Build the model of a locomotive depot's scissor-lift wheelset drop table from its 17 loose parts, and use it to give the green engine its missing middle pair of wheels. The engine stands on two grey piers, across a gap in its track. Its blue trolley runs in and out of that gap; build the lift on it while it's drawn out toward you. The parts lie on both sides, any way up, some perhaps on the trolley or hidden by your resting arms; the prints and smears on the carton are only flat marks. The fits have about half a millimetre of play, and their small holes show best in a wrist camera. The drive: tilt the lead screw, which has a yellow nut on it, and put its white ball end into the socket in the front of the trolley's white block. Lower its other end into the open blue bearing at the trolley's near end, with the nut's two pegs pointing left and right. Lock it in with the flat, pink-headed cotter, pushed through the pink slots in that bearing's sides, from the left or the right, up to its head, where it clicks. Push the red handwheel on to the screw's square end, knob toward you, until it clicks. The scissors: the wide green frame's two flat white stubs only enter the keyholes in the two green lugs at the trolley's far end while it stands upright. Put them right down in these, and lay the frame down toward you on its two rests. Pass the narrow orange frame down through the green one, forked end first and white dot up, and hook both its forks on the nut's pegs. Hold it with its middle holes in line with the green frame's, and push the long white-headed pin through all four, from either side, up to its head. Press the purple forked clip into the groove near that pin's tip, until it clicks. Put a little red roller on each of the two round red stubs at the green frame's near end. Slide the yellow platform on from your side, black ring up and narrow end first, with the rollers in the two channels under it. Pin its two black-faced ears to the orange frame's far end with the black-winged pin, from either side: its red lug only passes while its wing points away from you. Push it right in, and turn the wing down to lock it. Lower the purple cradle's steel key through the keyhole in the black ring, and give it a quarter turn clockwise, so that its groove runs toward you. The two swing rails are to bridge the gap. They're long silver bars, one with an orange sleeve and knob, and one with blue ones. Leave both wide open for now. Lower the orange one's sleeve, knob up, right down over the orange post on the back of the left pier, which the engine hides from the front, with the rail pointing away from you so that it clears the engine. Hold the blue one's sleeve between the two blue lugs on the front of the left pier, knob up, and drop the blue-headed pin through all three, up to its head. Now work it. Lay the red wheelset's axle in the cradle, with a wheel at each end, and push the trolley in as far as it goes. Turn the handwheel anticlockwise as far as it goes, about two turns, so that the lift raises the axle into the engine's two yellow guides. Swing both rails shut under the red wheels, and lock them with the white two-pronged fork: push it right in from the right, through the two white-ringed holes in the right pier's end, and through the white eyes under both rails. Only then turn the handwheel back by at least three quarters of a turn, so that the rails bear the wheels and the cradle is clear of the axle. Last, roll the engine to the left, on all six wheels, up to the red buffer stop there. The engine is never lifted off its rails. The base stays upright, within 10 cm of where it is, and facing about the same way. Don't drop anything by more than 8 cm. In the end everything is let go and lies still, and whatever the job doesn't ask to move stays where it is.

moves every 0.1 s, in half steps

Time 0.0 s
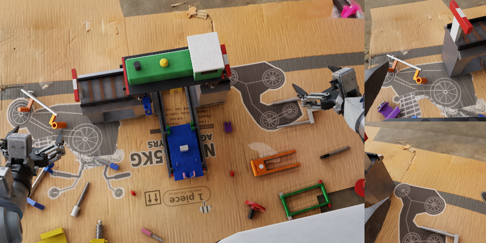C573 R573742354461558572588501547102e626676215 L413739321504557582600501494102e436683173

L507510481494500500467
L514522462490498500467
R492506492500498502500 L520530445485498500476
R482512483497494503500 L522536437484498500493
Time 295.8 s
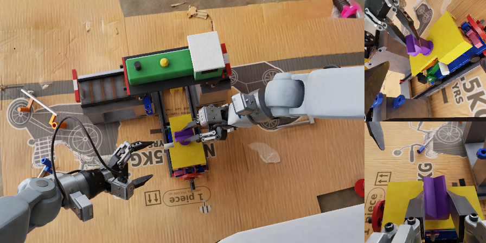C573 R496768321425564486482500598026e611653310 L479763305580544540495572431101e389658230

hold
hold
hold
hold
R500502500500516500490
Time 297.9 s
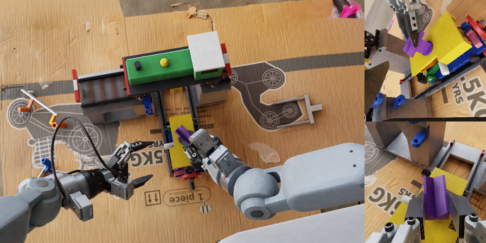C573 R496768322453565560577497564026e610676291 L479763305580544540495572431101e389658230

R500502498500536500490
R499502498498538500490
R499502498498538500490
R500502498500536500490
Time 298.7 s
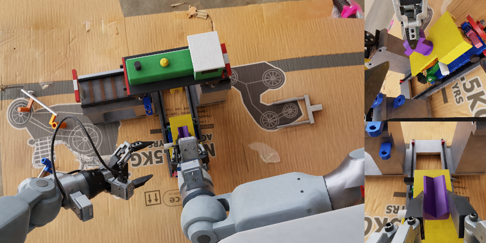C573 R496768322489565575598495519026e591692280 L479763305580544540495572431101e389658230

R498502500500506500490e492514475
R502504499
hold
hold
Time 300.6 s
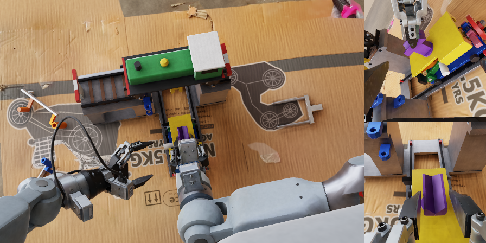C573 R497766320490565575598495517035e591694277 L479763305580544540495572431101e389658230

R504462451e519514449
R501476465e514514452
R504498483
R504500501
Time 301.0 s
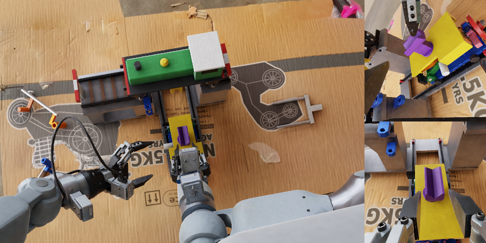C573 R497762314490565575598496518035e593695271 L479763305580544540495572431101e389658230

hold
hold
hold
L484498506493488494461
L467496515487476486461
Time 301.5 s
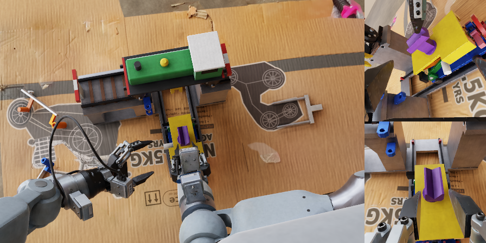C573 R497762314490565575598496518035e594695271 L478763307579542544502570429083e389658229

R507480498498500501540e518504469 L457498514484472483470
R513462497498498501540e534498473 L457500514484472483489
R525452508492492506540 L464500512485476486500
R532448527491486510537 L469500509486478488500
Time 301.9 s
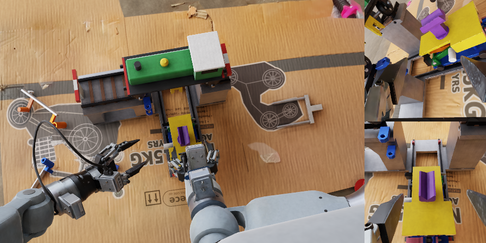C573 R501756315485568572598498522081e601693269 L470762310575538554525560424063e389657227

R535446540493488511525e580458510 L473500508488482491500
R529446540491488510513e577454507 L475500508490484491500
R533450539489486510500 L475498510490482489500
R537448549491486510500 L473500508488482489500
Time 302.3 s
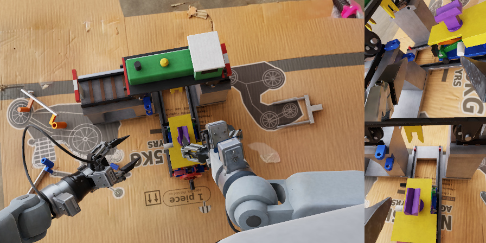C573 R509747322474572564595506532100e618681272 L465762313570537561540551424063e388657225

R532448553491486510500 L472502505488482489500
R527448556491484512500 L473500510488480489500
R529448559493484513500 L473500508488482489500
R527450565491484510500 L475498508488482489500
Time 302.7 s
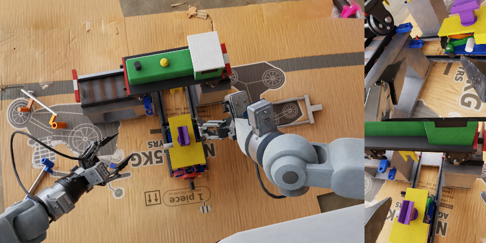C573 R514738331460575553589517542100e632666277 L459761315564537568554541427063e388656224

R523454566489482512500 L475498510488482489500
R520456569491484510500 L478500507490482489500
R522464576491486510500 L475500508488482489500
R512466577489482512500 L473500508486480488500
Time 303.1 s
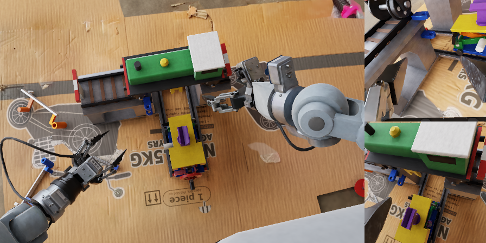C573 R516730342447575539580530552100e638654280 L454761317557538573568529432063e388655222

R514472574490486508500 L475498510490482489500
R507476578489488510500 L477500509490482489500
R495480577489484512500e483476549 L475502508488480489500
R495484577491486510500e478474554 L478500507488484489500
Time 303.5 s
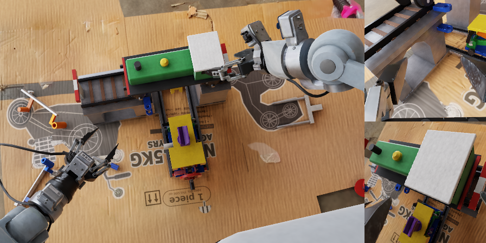C573 R516725355437573526570541558100e637650287 L448762320549539578579518441063e387655221

R490490572490484508500 L480500507488484489500
R482494572487482509500 L474500512488480489500e501502482
R483492576489486510500 L477500509490482489500e501502480
R483496574489488510500e447474571 L473502510487478486500
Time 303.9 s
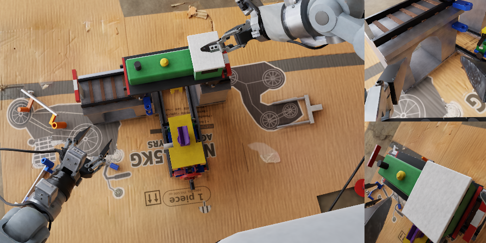C573 R511723367429569510559551563100e628649298 L443762322541542581588506452063e387654219

R481500569487486509500e438460581 L464504514484474483500
R486502563491490504500 L465500516484474482500
R493504552496494501500 L465502516485474484500
R498504526 L466504514485474484500
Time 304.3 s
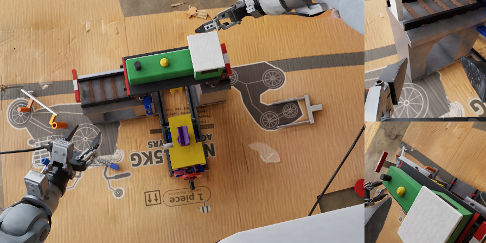C573 R508723376425566501551557564100e619644309 L435763325530547583595490471063e387653218

R501504513e489470520 L466504514484472483500
R501502502e494464517 L463504515484472483500
R503502503 L465502518484472482500
L465502518484472482500
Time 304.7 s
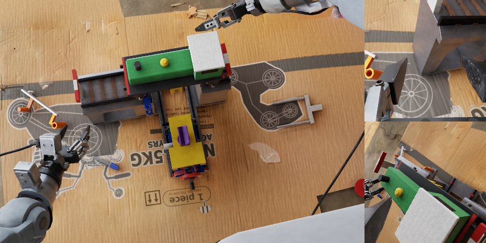C573 R508723377425567501552557564100e618639311 L427765328519555581597475494063e386653217

L465502518485474484500
Re492466515 L464502520485474484500
Re491460518 L462504521485472484500
R504502501 L462504521485472484500
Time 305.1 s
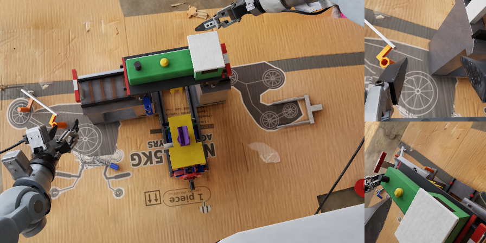C573 R508723377426567501552557564100e617636313 L419767331510563577592464518063e386652218

L464504522485472484500
L464504522485472484500
Re490464516 L461504523485472484500
Re489460518 L461506523484472483500
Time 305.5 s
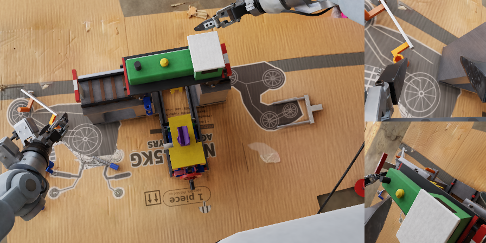C573 R507723377425566501552557564100e617633314 L411770333503571570580457541063e386653220

R504502501 L459506523485472484500
L459506525485472484500
L460508521485472484500
Re488470514 L475500518494484490500
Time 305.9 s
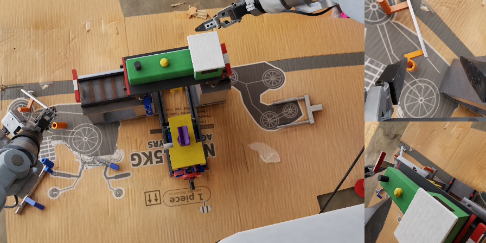C573 R508723377425566501552557564100e616631315 L404772337498578562565454560063e387655222

Re486468515 L478500515494488492500
R504502501 L477508511490484489500
L473502518492484492500
L481500512495490495500
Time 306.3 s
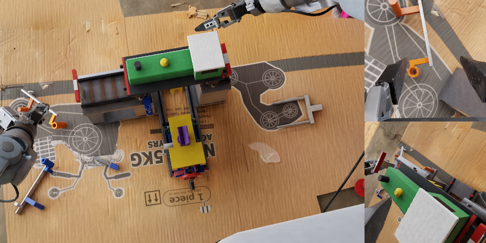C573 R508723377426567501552557564100e615628316 L400774338498582557556454569063e388657225

Re489476512 L485500511497492495500
Re487472511 L488502507495490495500
L485500509495490495500
L485500511495490495500
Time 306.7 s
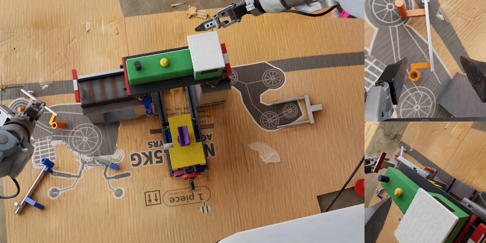C573 R508723377426567501552557564100e614625317 L398775339497584554549454574063e389658226

L483502510495490495500
L489500510497494495500
Re489482510 L492498506
Re490484508 L497496503
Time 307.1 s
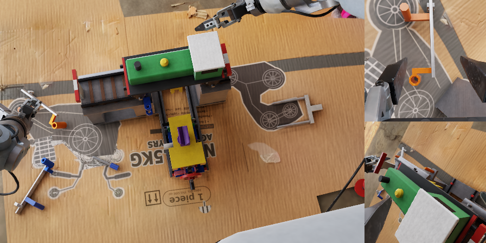C573 R508723377425566501552557564100e613624318 L396775340497586552545455577063e389658227

L501496502
L501496502
L500498502
hold
